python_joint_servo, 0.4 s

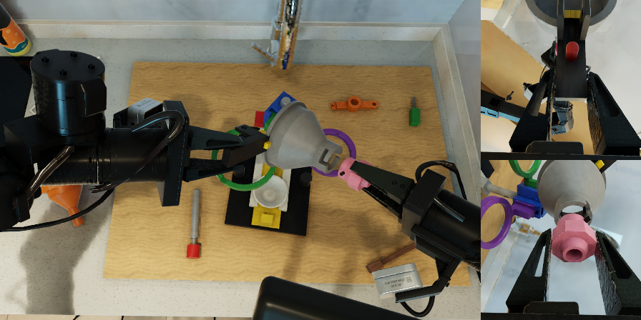R joints 36 85 -64 -15 24 -124, 371 -40 283, 39 86 -31, -1 35 94, 33. L joints -26 74 -63 -1 -34 -96, 345 112 306, 39 -86 -33, 63 -1 77, 23. Camera 194 62 706, 34 10 -93, 27 -96 0
right.servo_j([0.637, 1.482, -1.112, -0.260, 0.421, -2.164])
right.gripper.move(0.033)
left.servo_j([-0.453, 1.291, -1.103, -0.013, -0.592, -1.676])
left.gripper.move(0.023)

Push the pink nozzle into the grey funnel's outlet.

right.servo_j([0.646, 1.491, -1.121, -0.275, 0.410, -2.162])
right.gripper.move(0.019)
left.gripper.move(0.008)
